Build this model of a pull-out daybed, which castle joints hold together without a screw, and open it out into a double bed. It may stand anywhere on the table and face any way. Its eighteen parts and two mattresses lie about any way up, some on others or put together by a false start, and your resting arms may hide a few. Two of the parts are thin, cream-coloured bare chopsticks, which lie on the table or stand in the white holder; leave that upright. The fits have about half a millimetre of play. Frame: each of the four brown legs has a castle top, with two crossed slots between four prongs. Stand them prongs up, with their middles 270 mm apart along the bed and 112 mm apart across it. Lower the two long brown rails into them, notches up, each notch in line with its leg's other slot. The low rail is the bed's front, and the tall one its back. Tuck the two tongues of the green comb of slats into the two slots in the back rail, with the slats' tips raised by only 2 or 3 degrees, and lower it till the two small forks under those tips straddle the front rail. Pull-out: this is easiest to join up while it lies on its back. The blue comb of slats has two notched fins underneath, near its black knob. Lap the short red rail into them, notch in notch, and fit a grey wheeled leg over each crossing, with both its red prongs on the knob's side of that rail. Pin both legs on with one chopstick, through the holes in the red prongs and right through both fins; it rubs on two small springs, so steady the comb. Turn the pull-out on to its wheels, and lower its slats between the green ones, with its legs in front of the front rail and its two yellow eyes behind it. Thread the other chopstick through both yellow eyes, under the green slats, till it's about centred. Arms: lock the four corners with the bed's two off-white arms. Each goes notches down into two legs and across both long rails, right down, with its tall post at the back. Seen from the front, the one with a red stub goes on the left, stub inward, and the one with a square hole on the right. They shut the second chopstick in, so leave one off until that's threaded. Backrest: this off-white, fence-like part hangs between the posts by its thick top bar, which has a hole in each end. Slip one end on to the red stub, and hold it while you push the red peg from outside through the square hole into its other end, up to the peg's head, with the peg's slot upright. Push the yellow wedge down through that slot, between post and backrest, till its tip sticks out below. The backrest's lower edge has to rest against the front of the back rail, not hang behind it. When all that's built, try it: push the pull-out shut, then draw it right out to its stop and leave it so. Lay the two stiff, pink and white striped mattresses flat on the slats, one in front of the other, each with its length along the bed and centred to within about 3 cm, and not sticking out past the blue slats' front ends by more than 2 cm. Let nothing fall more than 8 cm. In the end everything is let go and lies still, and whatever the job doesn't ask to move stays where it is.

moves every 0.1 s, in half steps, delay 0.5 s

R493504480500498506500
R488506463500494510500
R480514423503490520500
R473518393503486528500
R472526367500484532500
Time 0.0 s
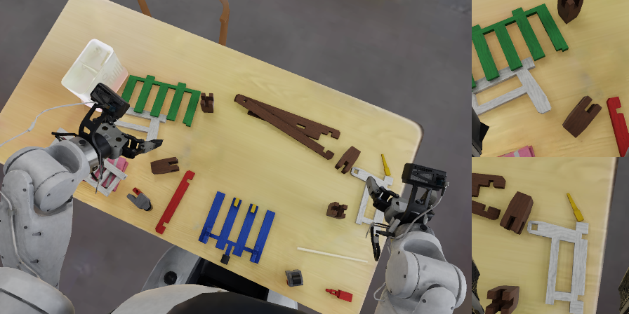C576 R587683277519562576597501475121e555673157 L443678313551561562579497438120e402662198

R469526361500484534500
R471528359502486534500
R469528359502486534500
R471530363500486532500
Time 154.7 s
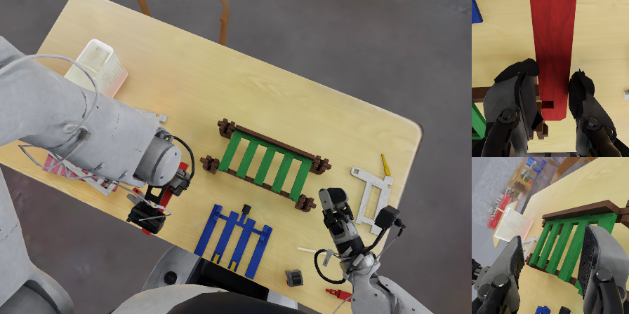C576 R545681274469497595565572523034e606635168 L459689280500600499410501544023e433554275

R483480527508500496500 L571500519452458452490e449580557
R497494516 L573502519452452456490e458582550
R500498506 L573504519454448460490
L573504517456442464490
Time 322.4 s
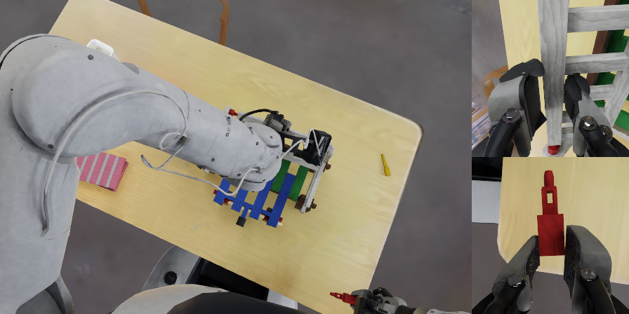C576 R567714209444581517530501595020e607607142 L521687311529583547474554420016e454572282

L494500502
L494500502
L494500502
L494500502
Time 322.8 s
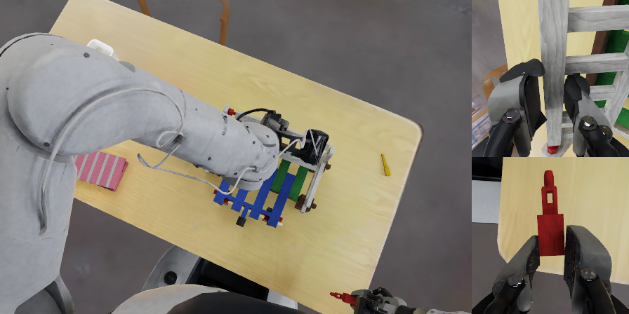C576 R567714209444581517530501595020e607607142 L521687311529583547474554420016e454572282

hold
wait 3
L500502498502500502490
L500504498
L502506498502502504490
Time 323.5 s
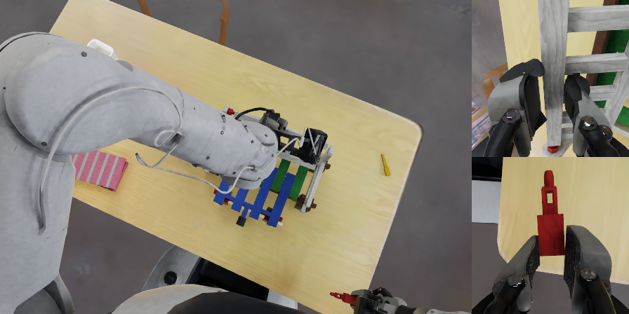C576 R567714209444581517530501595020e607607142 L520687312529583547474554420016e454571282

L502506500504502504490
L504506500504500506490
L504506500504500506490
L506506498504500506490
L504506498
L504504500502500502490
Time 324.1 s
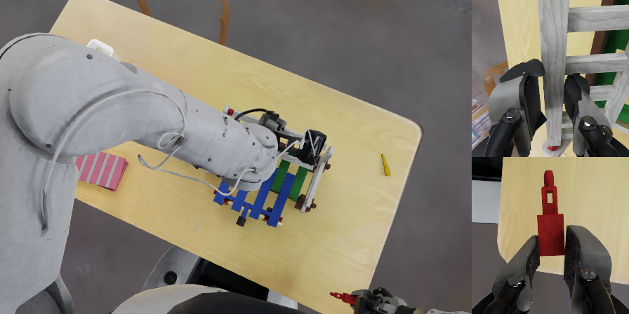C576 R567714209444581517530501595020e607607142 L519688312527583549472555421016e455572281

L500502502502500502490
hold
L500500500
hold
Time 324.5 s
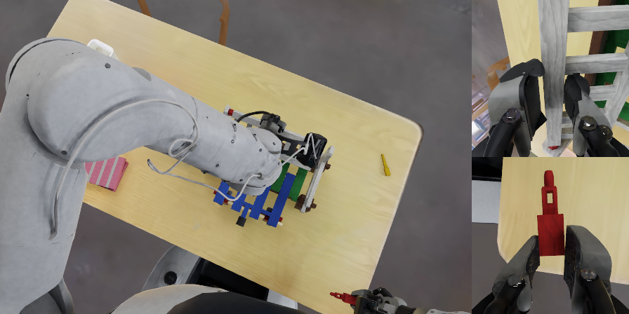C576 R567714209444581517530501595020e607607142 L519689312523583551470556423016e458572281

hold
hold
hold
R495502518500502504490
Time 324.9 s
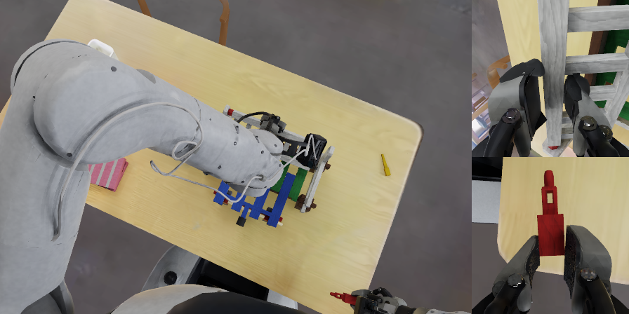C576 R567714209444581517530501595020e607608143 L518690312522583552469556423016e459573280

R490504537500504506490
R482504575501506512490
R475504603501508516490
R478498625501506516490
R480492629499504514490
R490482637500504508490
R496474634
R506464632502502498490
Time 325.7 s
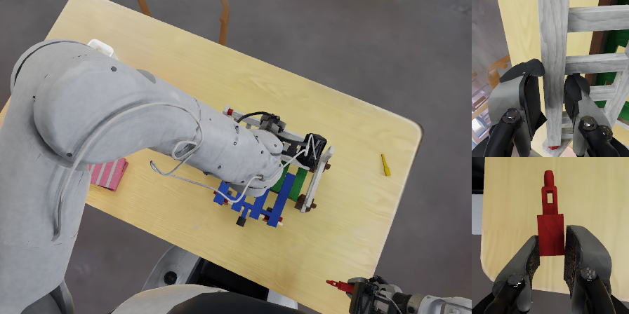C576 R564715221438576519535505594020e608614151 L518690312522583552469556423016e459573280

R512456630500502494490
R522446627502504490490e496488592
R528438625505504488490e496472588
R535434612505502484490
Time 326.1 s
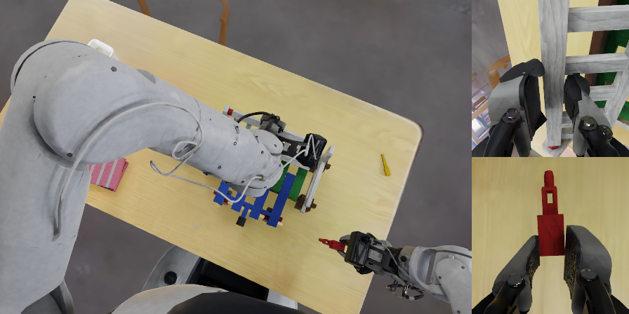C576 R561711249434573519537509592020e610624169 L519690312522583552469556423016e459573280

R533430605505504484490
R516442585505504488490
R503454566506502490490
R494478536502500494490
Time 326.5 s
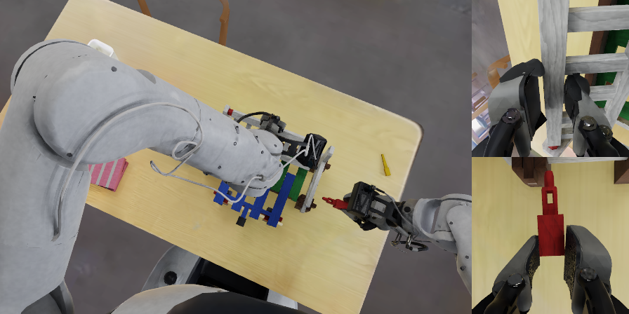C576 R565702271439576521540507591020e609624184 L519690312522583552469556423016e459573280

R489490519
R492502504e500484510
R496502502e500484506
hold
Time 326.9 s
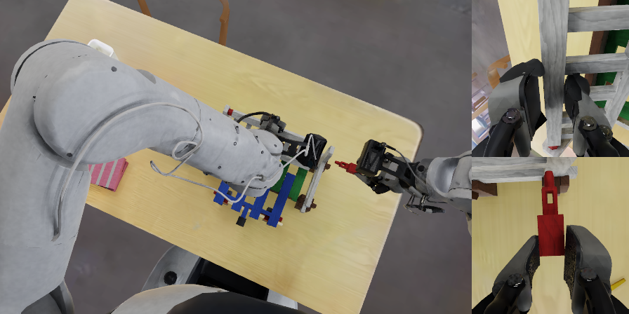C576 R569691288446581525542500591020e607619195 L519690312522583552469556423016e459573280

hold
hold
hold
hold
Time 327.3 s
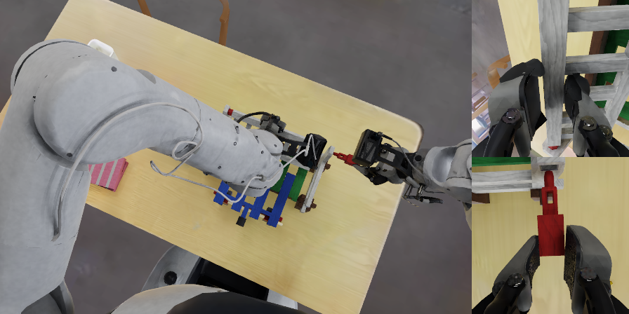C576 R568690290447581525542500591020e607617198 L519690312522583552469556423016e459573280

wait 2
R496498502
R494498502
R490500504
R488500505
R484500505
R486500505e498484510
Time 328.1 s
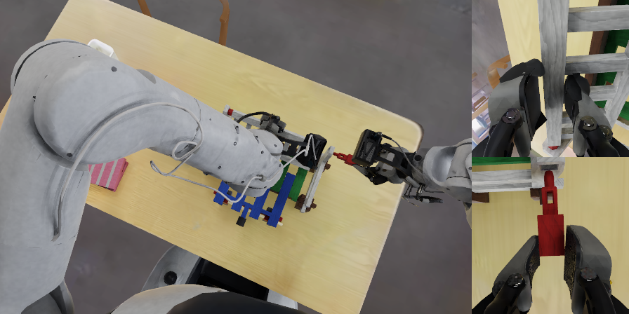C576 R568690290447581525542500591020e606617199 L519690312522583552469556423016e459573280

R486500503e498482510
R490498502
R490498502
R490500502
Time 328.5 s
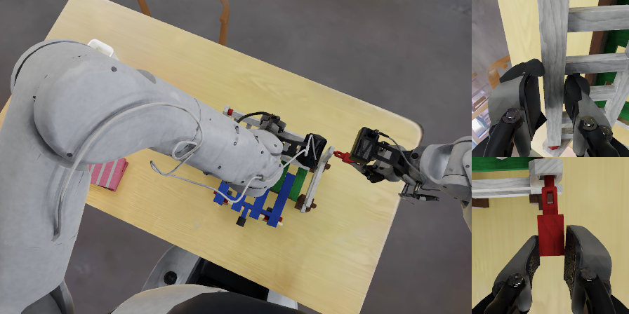C576 R566690291447581525543500590020e606616200 L519690312522583552469556423016e459573280

R492500502
R492500502
R492500500e498488506
R494500500e500488504
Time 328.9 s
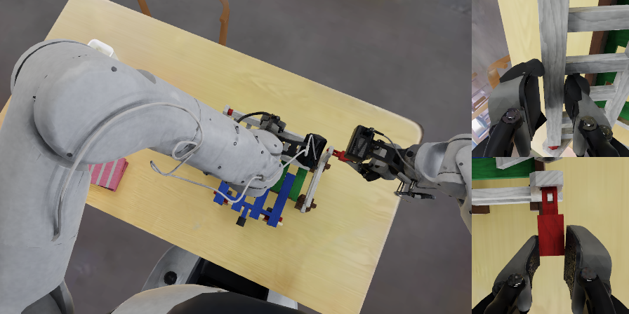C576 R564690292447581525543500590020e606614201 L519690312522583552469556423016e459573280

hold
hold
hold
hold
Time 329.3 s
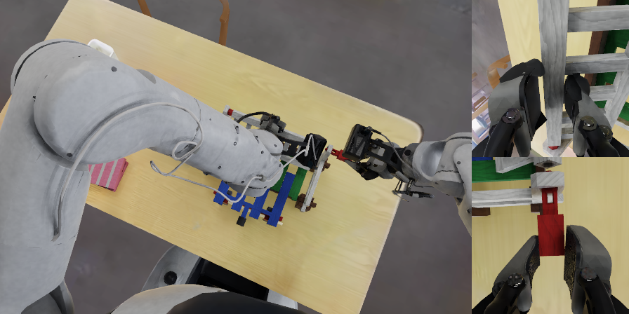C576 R563689293447581525543500590020e605614202 L519690312522583552469556423016e459573280

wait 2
R500502498
hold
R502502498
R506502496
R506502496
R506502496
R506502498e500488502
R506502498e500488502
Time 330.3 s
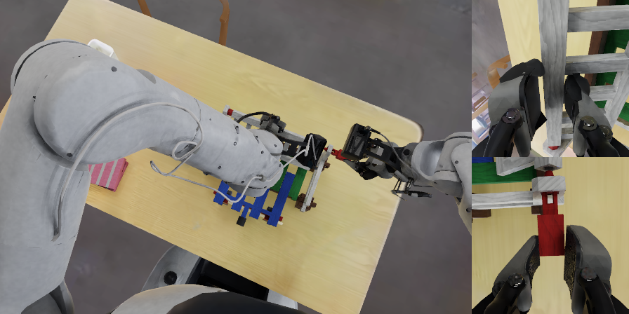C576 R563689293447581525542500591020e605613202 L519690312522583552469556423016e459573280

R506502500
hold
hold
R500502500
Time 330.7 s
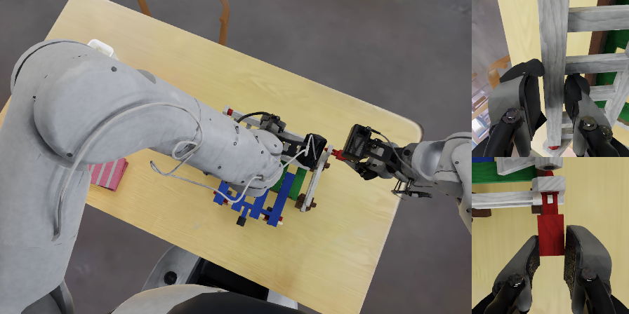C576 R563689292447581525542500591020e605613202 L519690312522583552469556423016e459573280

hold
R496502500
R494502500
R492502502
R492502502
R490502502e496486510
R492502502e496484510
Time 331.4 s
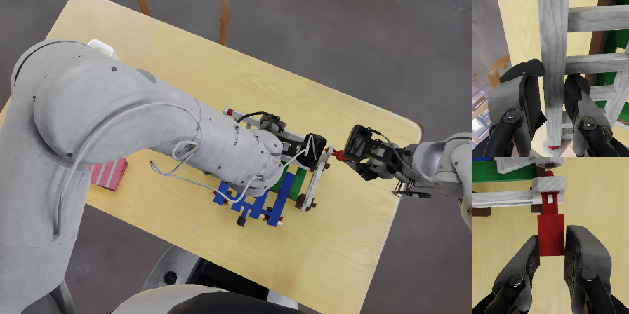C576 R563690292447581525543500591020e605612203 L519690312522583552469556423016e459573280

R492502502
R490502502
R490502502
R492502500
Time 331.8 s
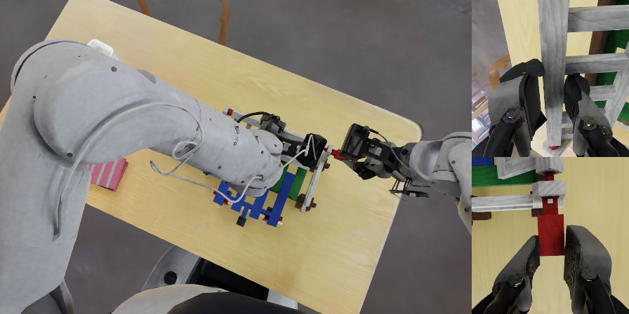C576 R561690293447581525543500590020e605611204 L519690312522583552469556423016e459573280

R492502500
R494502500
R494502498
R494502498
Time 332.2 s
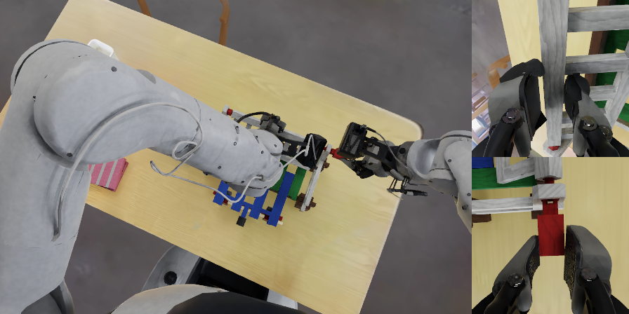C576 R560689294447581525543500590020e605609205 L519690312522583552469556423016e459573280

R496502498
R496502498
R496502498
R496502498
R496502498
R496502498
R496502498
R496502498
R496502498
R496500498
R496500498 L500500502
R494500498 L498500502
R494500498 L496502502
R494500498 L496500502
R494500500 L496500502
R492500500 L496500502
R494500500e496486506 L496502502
R494500500e498486506
R496500498
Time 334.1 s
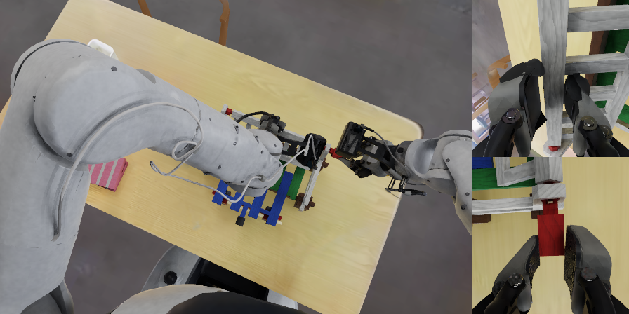C576 R560689294448581525543499590020e604609205 L518690312522583552469556423016e459573280

R496500498
R496500498
R496500498
R496500498
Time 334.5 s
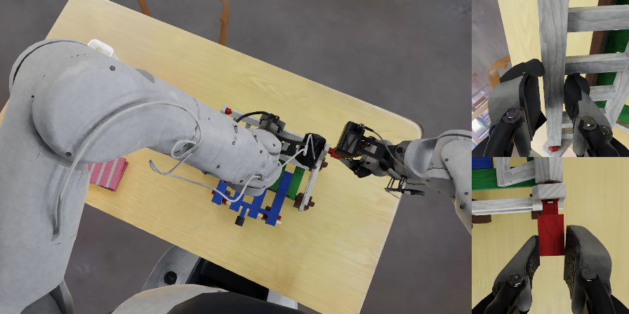C576 R560689294448581525543499590020e604608206 L518690312522582552469557423016e458573280

R496500498
R496500498
R496500498
R496500498
R496500498
R496500498
R496500498
R496500498 L500500500504500500490
L500500500508500498490
R498500498 L498500500514500495490
L498500500520500493490
R500498498 L498500498524500491490
L500500498526500491490
L500500498524500491490
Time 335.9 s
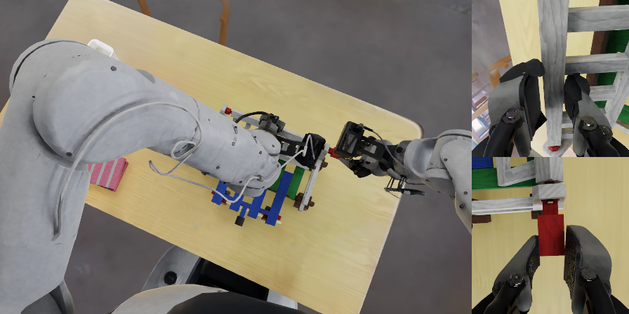C576 R559689294448581525543499590020e604608206 L518690313523581554470559425016e459573280

Re498486504 L500500500524500491490
Re498484504 L502500500518502493490
L502502498512502495490
Le498512506
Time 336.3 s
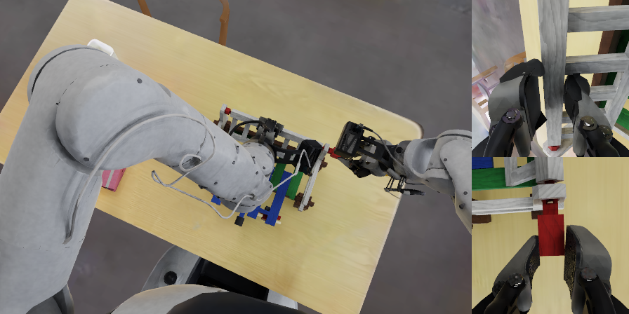C576 R559689294448581525543499590020e604607206 L518689313528570566474572435016e464575279

Le492508508
hold
hold
hold
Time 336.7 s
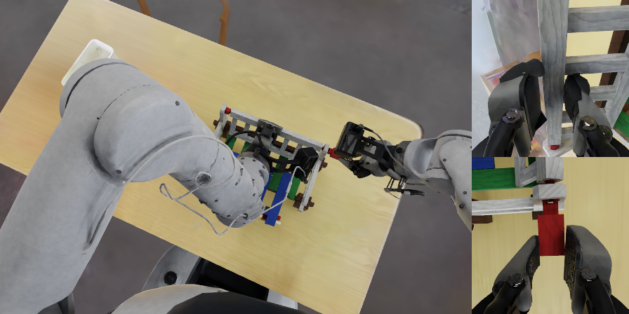C576 R559689294447581525542500591020e604606206 L518689313532559574478581445016e468579277

L502500498498500500514
L502500500498500500510
L502500500500500500507
L504498500
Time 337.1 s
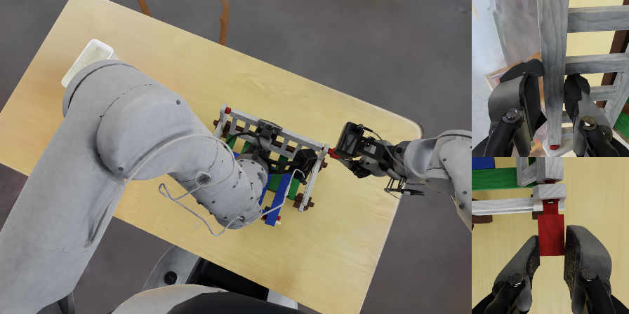C576 R559689294447581525542500591020e604606206 L518689313532558575478581446016e468580278

L504498498
L504498500
L502494494
L499488488
L493478472
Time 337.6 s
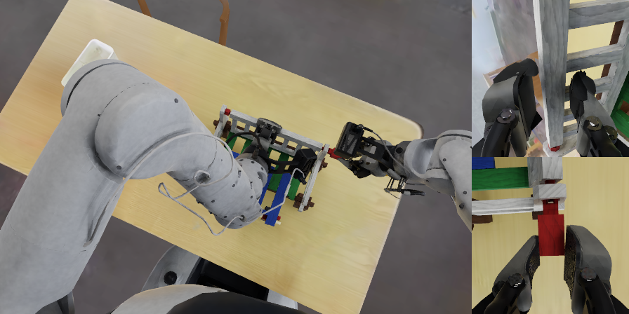C576 R559689294447581525542500591020e604606206 L517690313531559575478581446025e468580278

L490468462
L492470462e486480501
L497474470e484488505
L499488484
L504494494
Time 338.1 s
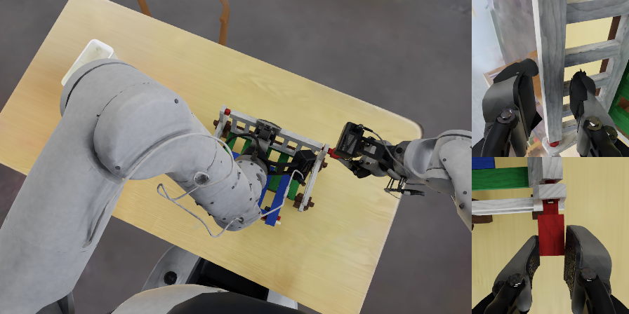C576 R559689294447581525542500591020e604606206 L516688311531559575478581446025e467579278

L504496500
L504496500
L504496498
L504496498
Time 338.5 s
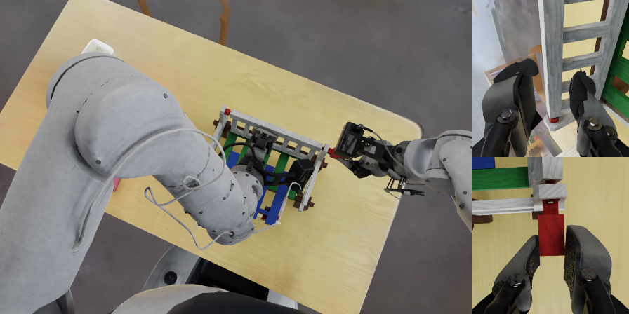C576 R559689294447581525542500591020e604606207 L514684305531559575478581445025e466576278

L504498500
L504498500
L504498500
L504498500
L504498500
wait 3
R498500502500498502490
R496500502500494502490
R496500502
R496500502
R492500504
R490500504
R490500504e496488508
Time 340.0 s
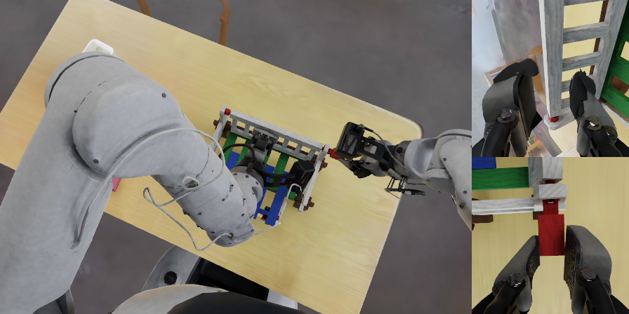C576 R559689294446581524541500591020e604606207 L514684305531559575478581446025e465576278

R492502502e496486508
R494500500
R496500500
R496500500
